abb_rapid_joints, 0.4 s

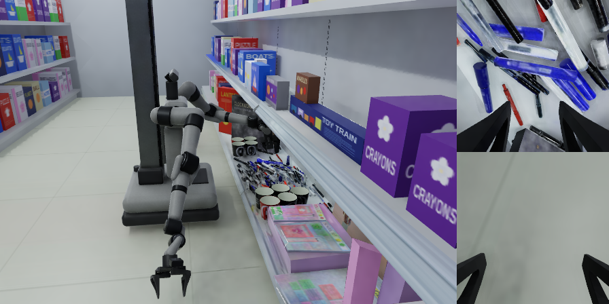R joints 2 49 64 -7 16 0 -12, 17 -779 -47, 3 -76 -65, -96 -21 21, 89. L joints -37 35 -38 -90 -51 21 -78, 617 226 112, 23 16 -96, -96 19 -20, 45. Torso joints 11. Base. Camera 98 -1774 850, 12 93 -34, 99 -12 0
T_ROB_R: MoveAbsJ [1.9,48.7,64.3,-7.1,16.3,-0.1,-12.2], vmax, fine, tool0;
T_ROB_R: g_MoveTo 89.4;
T_ROB_L: MoveAbsJ [-36.5,35.2,-38.5,-89.7,-50.7,21.3,-78.4], vmax, fine, tool0;
T_ROB_L: g_MoveTo 44.5;
Set_torso [11.1];
Set_base [0.0,0.0,0.0];

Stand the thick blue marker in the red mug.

T_ROB_L: g_MoveTo 45.7;
Set_base [19.0,4.6,0.0];
